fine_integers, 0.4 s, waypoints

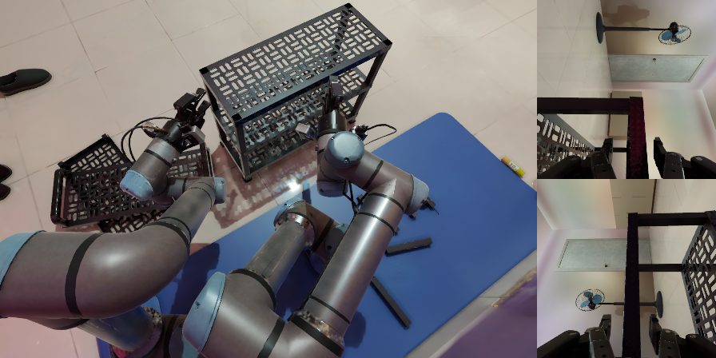R 380 -410 394, 82 -56 7, 8 -1 -100, 45. L 531 -81 385, 53 -85 1, 0 1 100, 48. Camera -2 24 1003, 34 -20 -92, -51 -86 0
37989,-40970,39388,-7954,15768,-16519,4517,53138,-8118,38476,15129,4346,4319,4794

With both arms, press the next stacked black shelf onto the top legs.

37948,-40979,39395,-7948,15773,-16513,4520,53024,-8007,38702,15090,4321,4350,4864
